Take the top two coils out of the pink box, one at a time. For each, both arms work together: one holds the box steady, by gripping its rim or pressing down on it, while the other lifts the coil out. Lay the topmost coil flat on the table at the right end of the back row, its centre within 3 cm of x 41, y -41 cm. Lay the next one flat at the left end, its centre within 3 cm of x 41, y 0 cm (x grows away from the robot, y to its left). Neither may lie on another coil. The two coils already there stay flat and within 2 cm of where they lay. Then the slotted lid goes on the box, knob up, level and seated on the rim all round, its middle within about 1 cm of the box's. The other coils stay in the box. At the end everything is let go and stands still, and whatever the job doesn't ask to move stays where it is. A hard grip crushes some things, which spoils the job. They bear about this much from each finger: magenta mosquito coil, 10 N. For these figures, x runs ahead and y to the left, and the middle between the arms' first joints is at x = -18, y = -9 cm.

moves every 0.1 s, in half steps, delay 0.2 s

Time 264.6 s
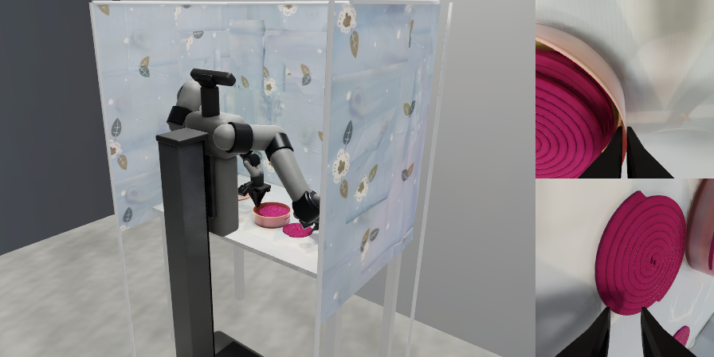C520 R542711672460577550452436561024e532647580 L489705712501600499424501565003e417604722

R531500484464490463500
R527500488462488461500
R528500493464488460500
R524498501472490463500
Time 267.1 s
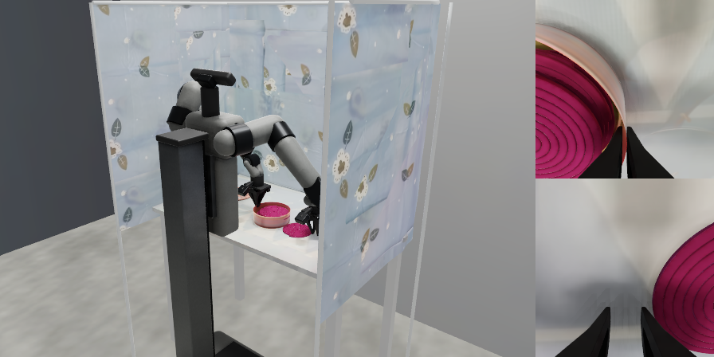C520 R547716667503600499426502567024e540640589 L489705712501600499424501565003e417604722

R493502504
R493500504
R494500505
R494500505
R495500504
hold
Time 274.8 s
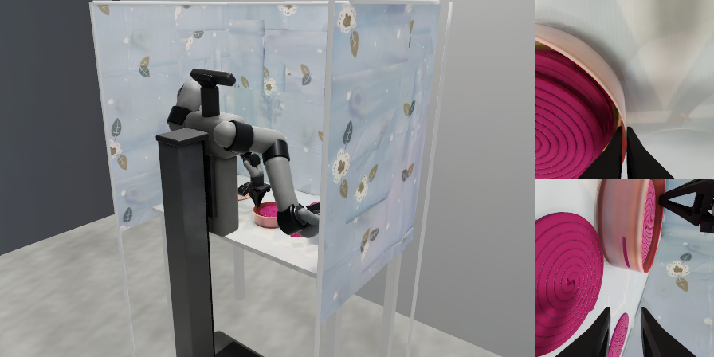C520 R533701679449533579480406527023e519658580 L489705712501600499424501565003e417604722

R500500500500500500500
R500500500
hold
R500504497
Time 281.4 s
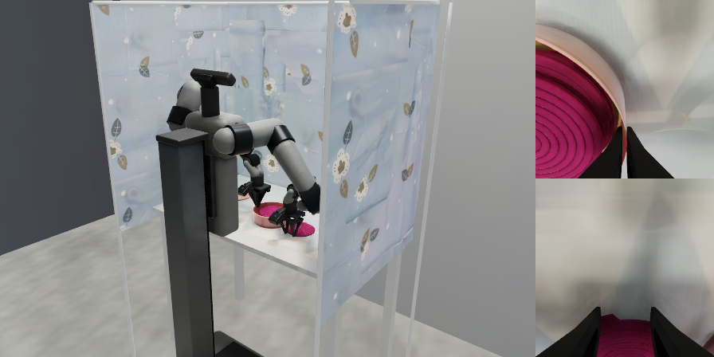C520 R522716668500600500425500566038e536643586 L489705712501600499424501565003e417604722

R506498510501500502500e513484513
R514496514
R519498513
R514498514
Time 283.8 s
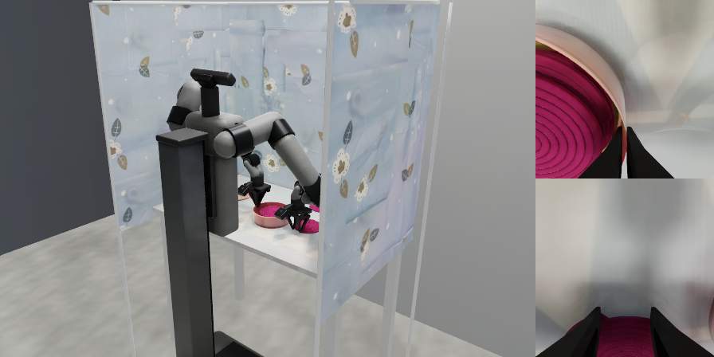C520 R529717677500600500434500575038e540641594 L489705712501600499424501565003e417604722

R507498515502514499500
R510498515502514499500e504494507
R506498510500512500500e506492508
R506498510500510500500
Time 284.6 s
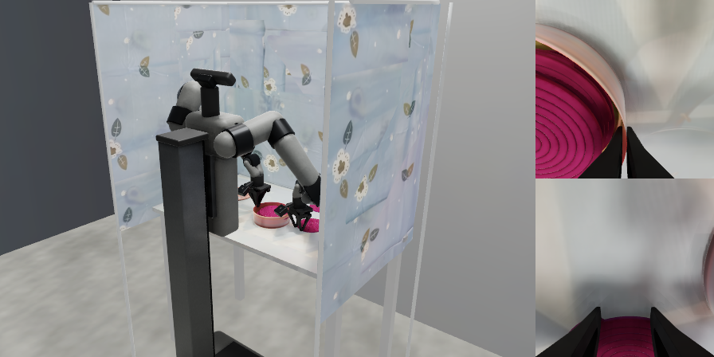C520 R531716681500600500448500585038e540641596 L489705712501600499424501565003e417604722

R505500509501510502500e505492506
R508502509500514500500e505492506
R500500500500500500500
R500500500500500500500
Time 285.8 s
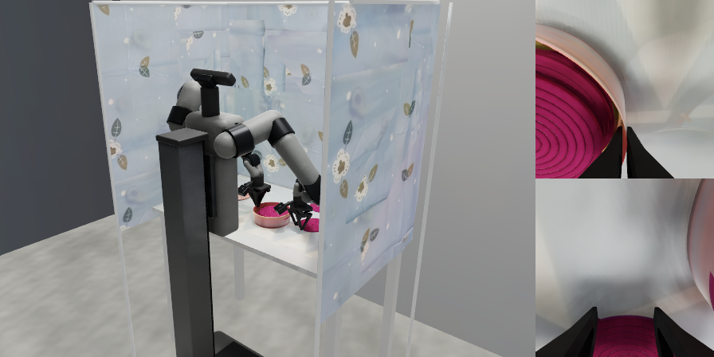C520 R532716684500600500457500590047e540641597 L489705712501600499424501565003e417604722

R509498508502508499500
R509500508500510500500e506490508
R509500508500512500500e506490508
R514500507500510497500
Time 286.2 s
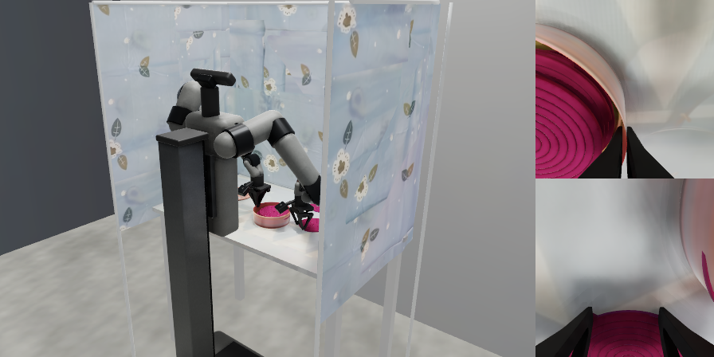C520 R533716685500600501463499593051e540641597 L489705712501600499424501565003e417604722

R512500508500510497500
R505500506500506500500
R505500506500508500500
R506500508500512500500
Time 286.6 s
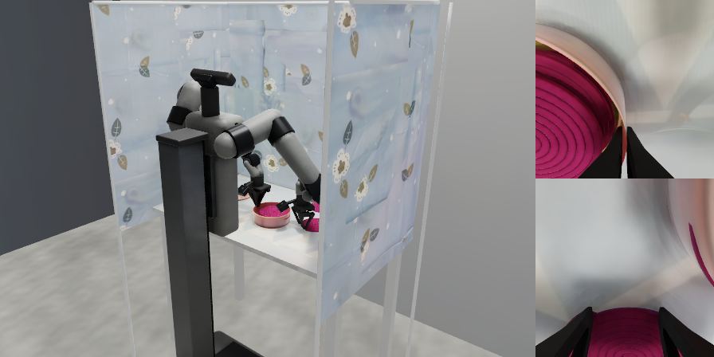C520 R535716687500600501470499595051e541640598 L489705712501600499424501565003e417604722

R511500509500516500500e502496509
R511502509500516500500e503494510
R508500506499510498500
R508500506500510500500
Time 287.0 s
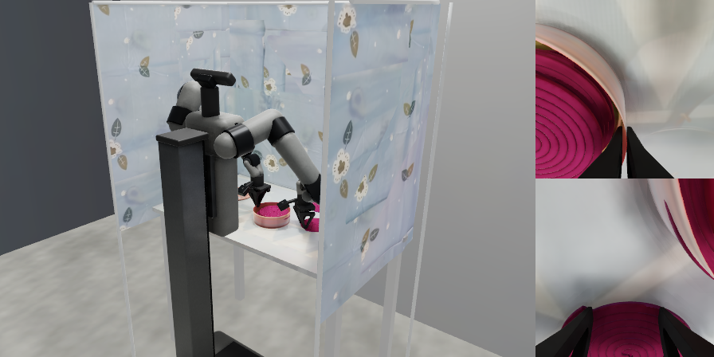C520 R537716688501600501478500598051e540641599 L489705712501600499424501565003e417604722

R504502507500510500500
R506500508500514500500
R508500509500514500500
R505502506500510500500e504494507
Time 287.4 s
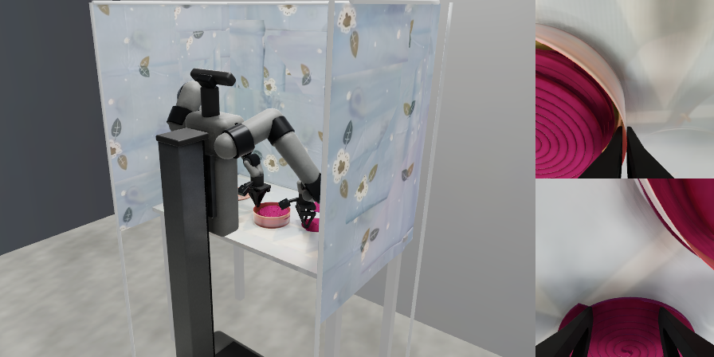C520 R538716689501600501485499599051e541640600 L489705712501600499424501565003e417604722

R507500505500510500500e505492509
R509500505500512500500
R511500507500514500500
R511502507500514500500
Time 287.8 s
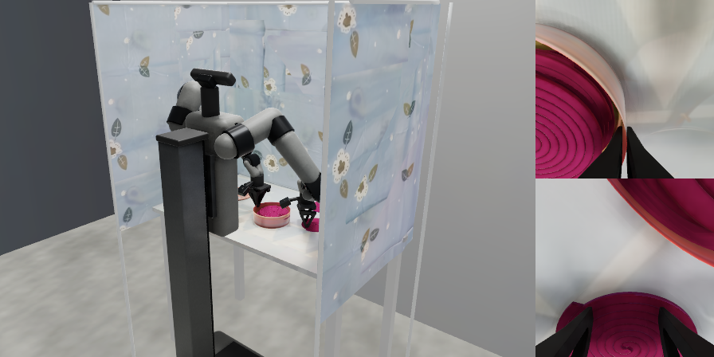C520 R539716690501600500494500600051e541640601 L489705712501600499424501565003e417604722

R508502506500510500500
R511500504500510500500
R511500504500510500500e506490508
R513500503498510501500e506488508
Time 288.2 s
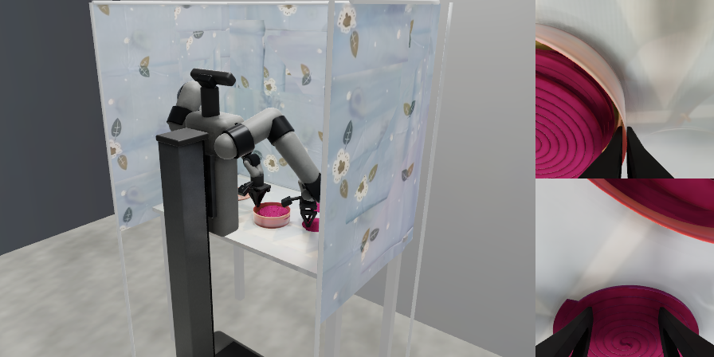C520 R541716691501600501502499600051e541640602 L489705712501600499424501565003e417604722

R515500503500510500500
R513500503500510500500
R511502501
R513500500
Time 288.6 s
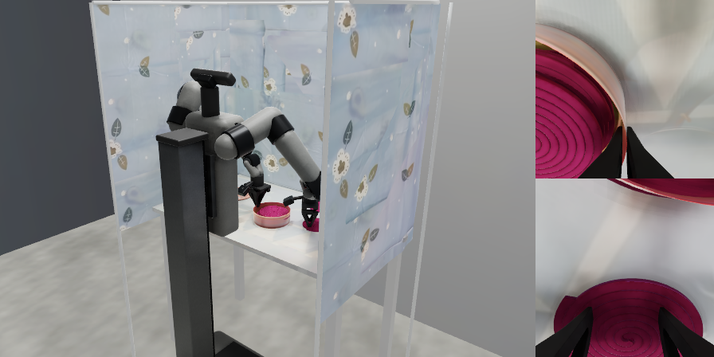C520 R543716691501600500509500600051e541639603 L489705712501600499424501565003e417604722

R513500497
R515500496e508484501
R516500497e510484502
R519500495
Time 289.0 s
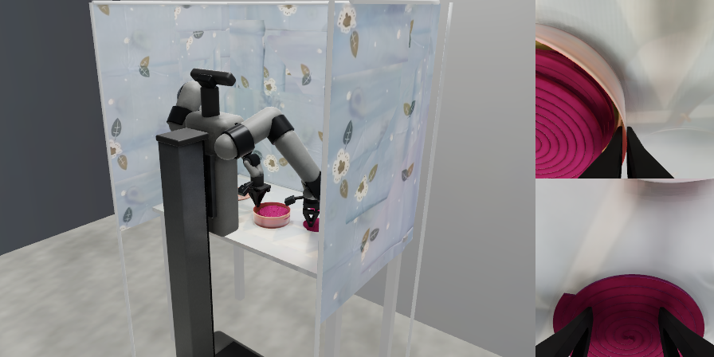C520 R544716692500600500511500599051e541639603 L489705712501600499424501565003e417604722

R513500497
R513500497
R516502494
R518502493
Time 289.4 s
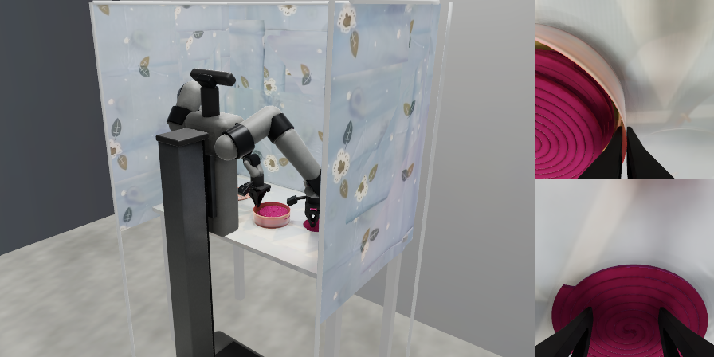C520 R546716691500600500510500599051e542638603 L489705712501600499424501565003e417604722

R521502490
R519502492
R519502492
R519502492
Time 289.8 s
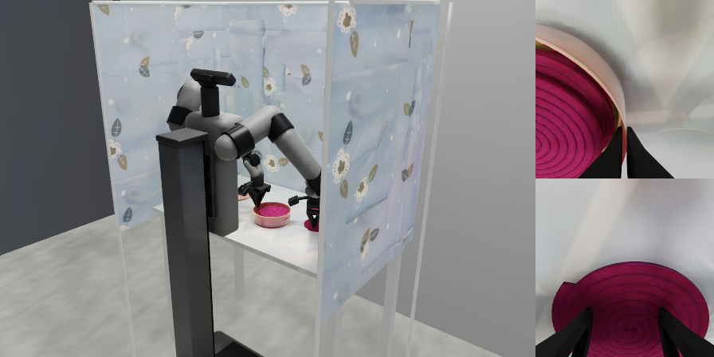C520 R548716691500600500510500599051e543637603 L489705712501600499424501565003e417604722

R521502490
R521502490
R521502490
R519502492
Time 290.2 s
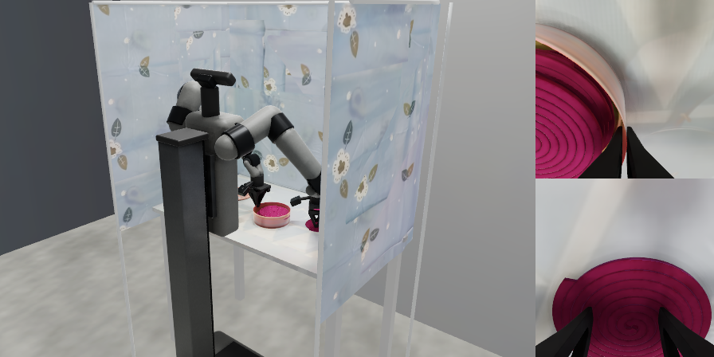C520 R551716690500600500510500599051e543636603 L489705712501600499424501565003e417604722

R519502492
R518502490
R519502489
R521502490
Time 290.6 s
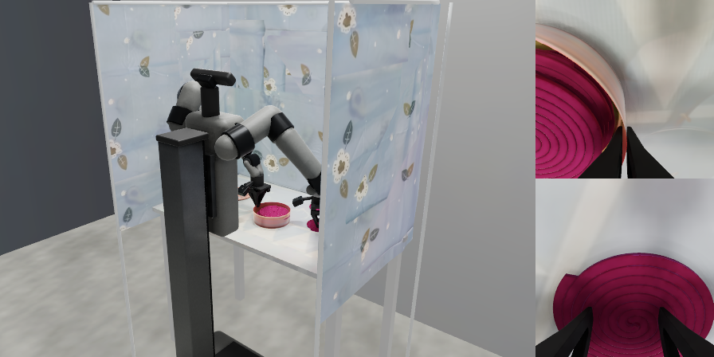C520 R552716689500600500510500599051e543636602 L489705712501600499424501565003e417604722

R521502490
R519502492
R518502490
R521502490
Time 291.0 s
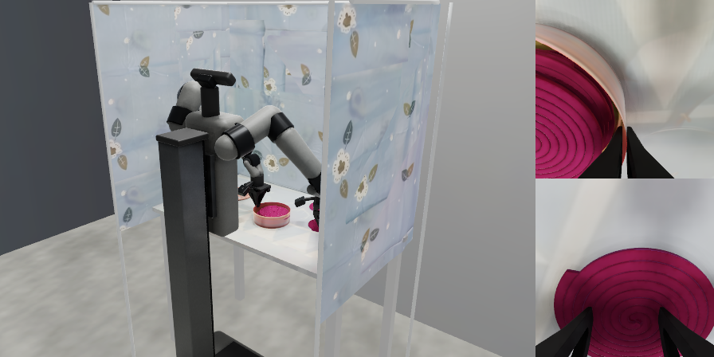C520 R554716689500600500510500599051e544635602 L489705712501600499424501565003e417604722

R521502490
R521502490
R518502490
R518502490
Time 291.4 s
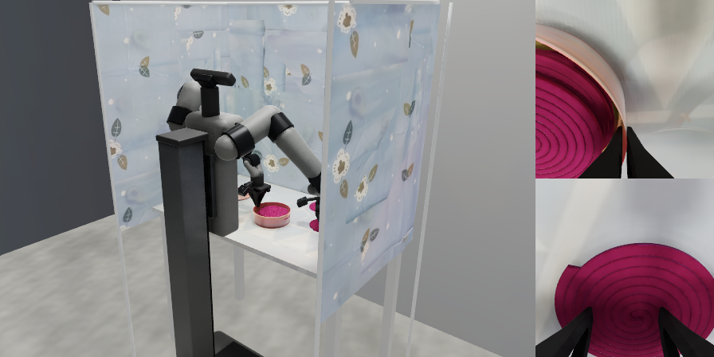C520 R557716688500600500510500599051e544635602 L489705712501600499424501565003e417604722

R518502490
R521502490
R518502490
R519502489
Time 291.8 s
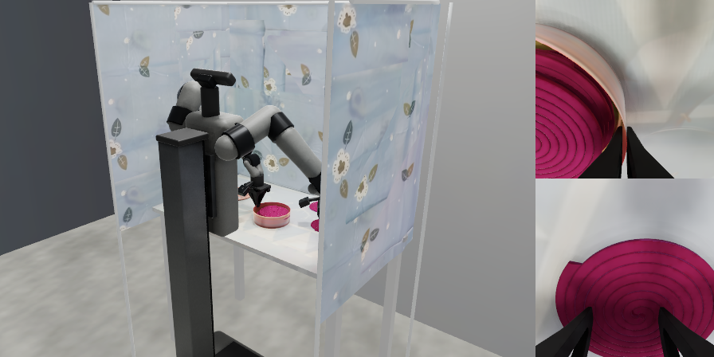C520 R559716687500600500510500599051e544634601 L489705712501600499424501565003e417604722

R518502490
R521502490
R521502490
R519502489
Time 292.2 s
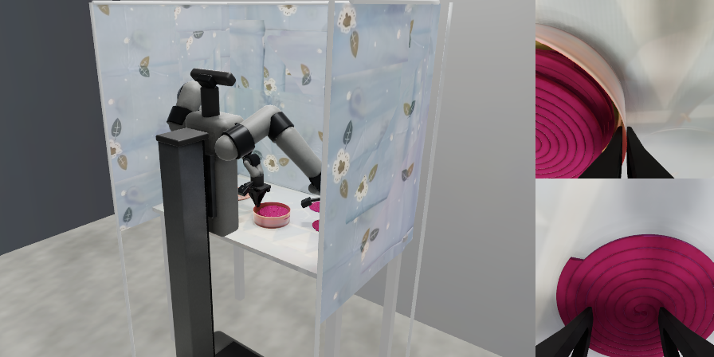C520 R561716686500600500510500600051e545634601 L489705712501600499424501565003e417604722

R518502490
R518502490
R518502490
R518500490
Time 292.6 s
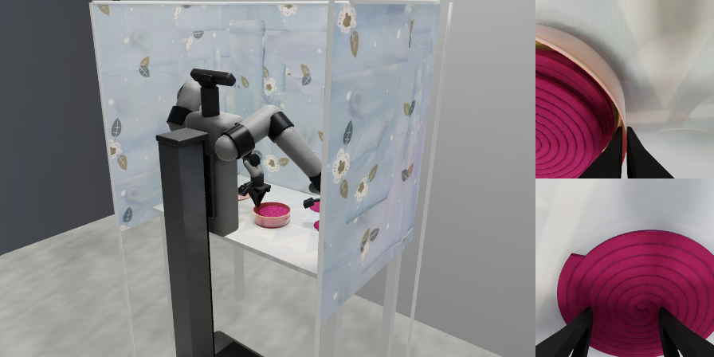C520 R563716686500600500510500599051e545633601 L489705712501600499424501565003e417604722

R517502489499496498500
R518502487499492498500
R518502487499492498500
R521500488499494498500
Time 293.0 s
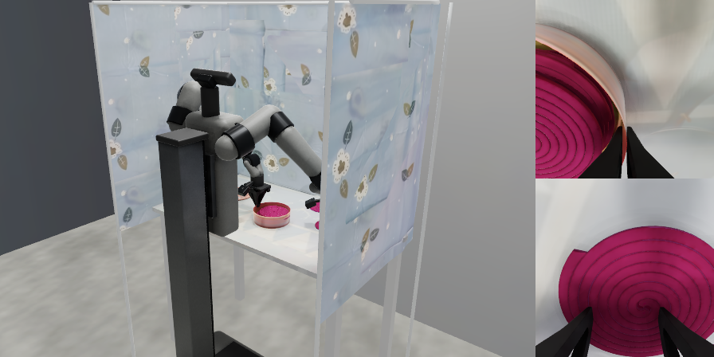C520 R565716685500600500508500600051e545633601 L489705712501600499424501565003e417604722

R518500487500494500500
R518502487500492500500
R517502489499494498500
R515502490499494498500
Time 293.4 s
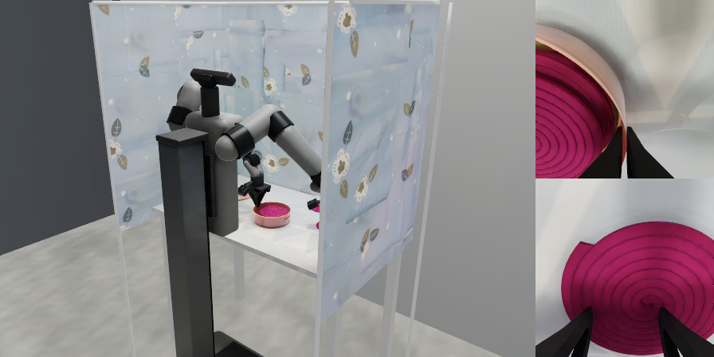C520 R567716683500600501502499600051e546632601 L489705712501600499424501565003e417604722

R515500490500492497500
R517500489500492497500
R515500490
R514502491
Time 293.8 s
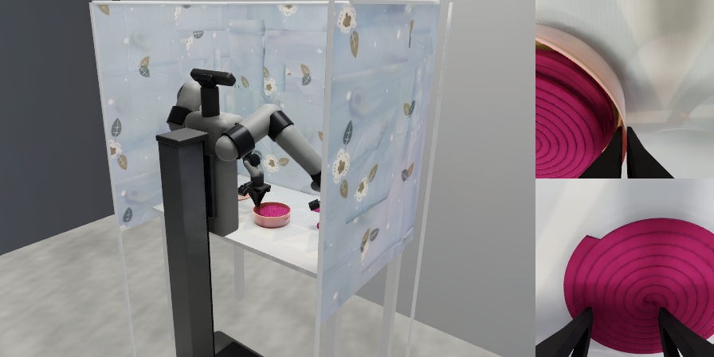C520 R568716683499600501497499600051e546631601 L489705712501600499424501565003e417604722

R510502494
R510502494
R508500494
R508500494
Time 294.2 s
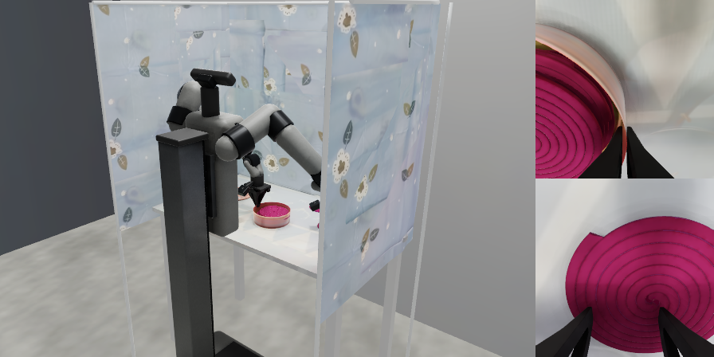C520 R569716682500600501496499600051e546631601 L489705712501600499424501565003e417604722

R506500495
hold
hold
hold
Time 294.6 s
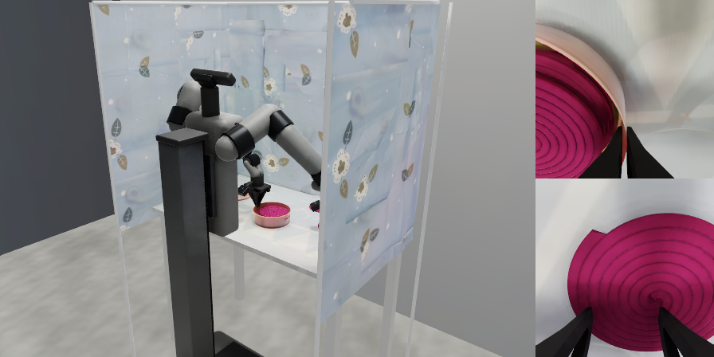C520 R570716681500600501496499600051e546630601 L489705712501600499424501565003e417604722

R500490500500500500520
R500482500500500500520
R477482506500498500512
R453480519
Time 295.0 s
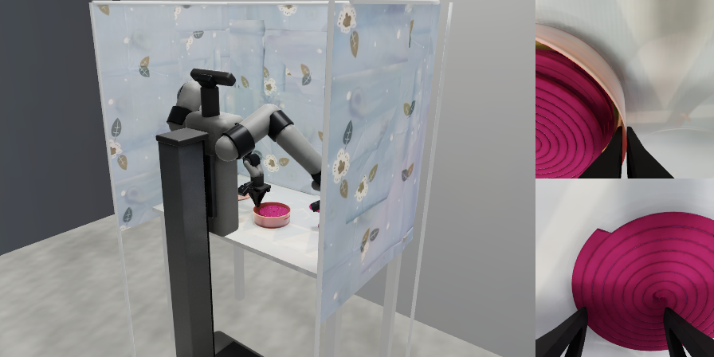C520 R570716681501600500496500600065e547630600 L489705712501600499424501565003e417604722

R430490522500494503500
R419500518498494504500
R425502516
R431502514500496503500e489524496
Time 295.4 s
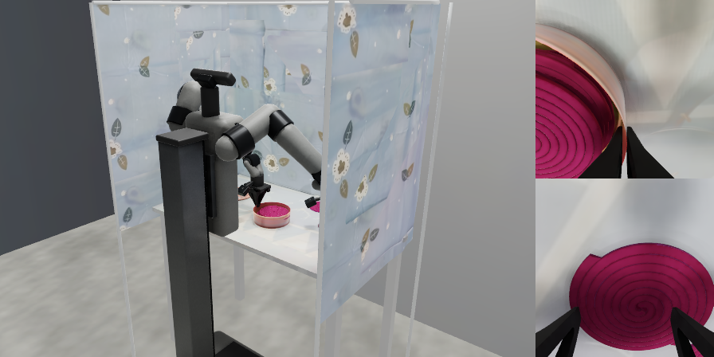C520 R561712684501600501494499600071e546630599 L489705712501600499424501565003e417604722

R451508510e489524499
R464514510
R484512506
R488512505
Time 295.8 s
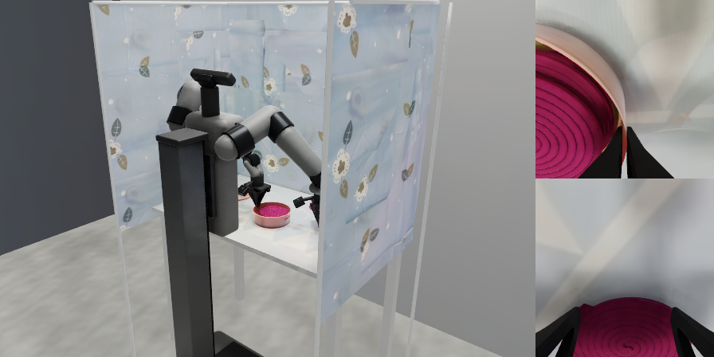C520 R553713685501600500492500600071e545633599 L489705712501600499424501565003e417604722

R490514503
R488512505
R487508506
R488504505
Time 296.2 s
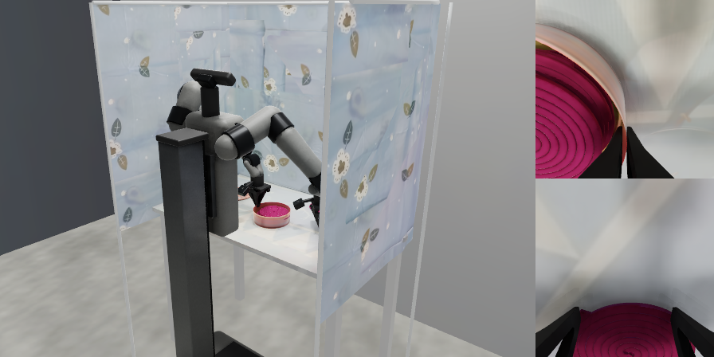C520 R553715685501600500493500600071e544634599 L489705712501600499424501565003e417604722

R488502505
R488502505
R488502505
R488502505
R490502503
R493500501
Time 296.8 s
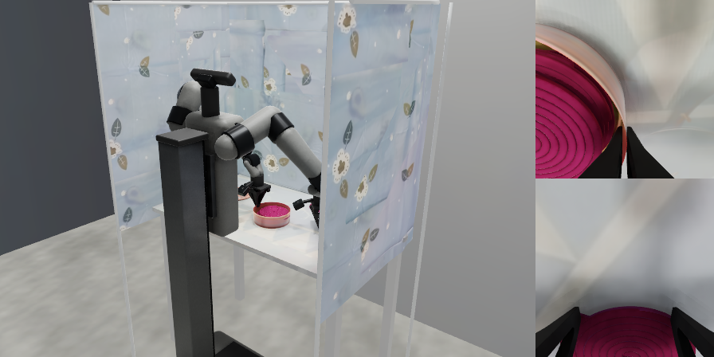C520 R552716685501600500493500600071e544634600 L489705712501600499424501565003e417604722

R496500501
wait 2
R503500500
R507500499
R513498500
R514498498
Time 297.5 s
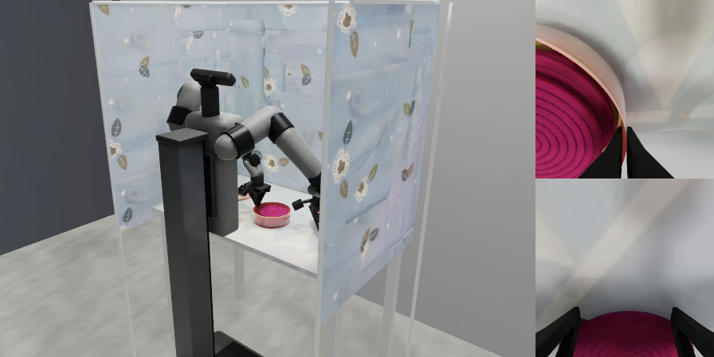C520 R552716686501600500492500600071e544635600 L489705712501600499424501565003e417604722

R516498500
R516496500
R518498500
R522498498
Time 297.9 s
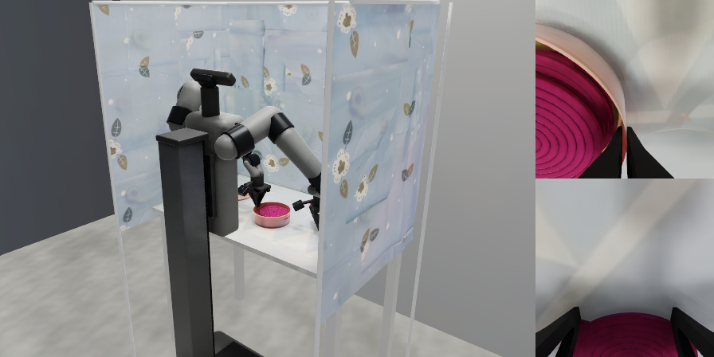C520 R552717685500600500491500600071e544634600 L489705712501600499424501565003e417604722

R524498498
R526498497
R527498495
R527498495
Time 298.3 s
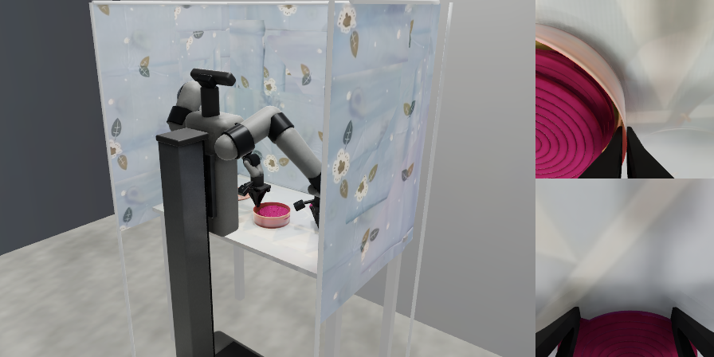C520 R553717685499600500491500600071e544634600 L489705712501600499424501565003e417604722

R525496495
R500500500500500500500
R500500500
R504498499
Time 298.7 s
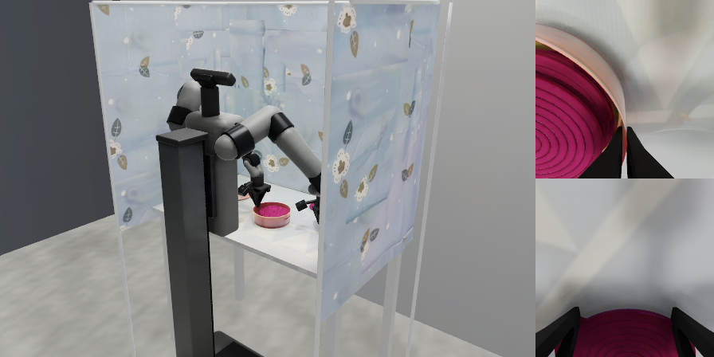C520 R555717685499600500491500600071e544634600 L489705712501600499424501565003e417604722

R507498499
R508494501499500496500
R510492499499502493500
R514492498
R514494498
R520496493
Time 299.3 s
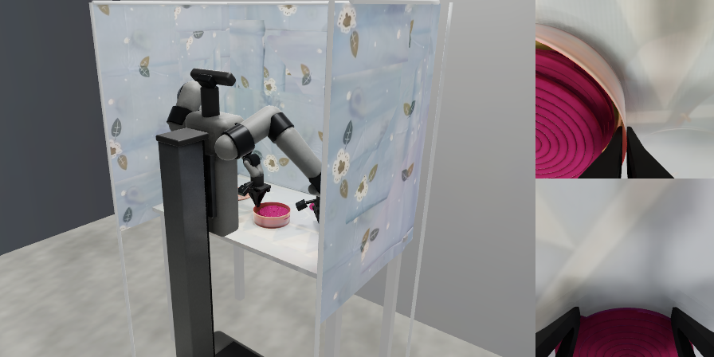C520 R555716686500600501492499600071e544634600 L489705712501600499424501565003e417604722

R522498492
R523496494
R526494494
R527494495
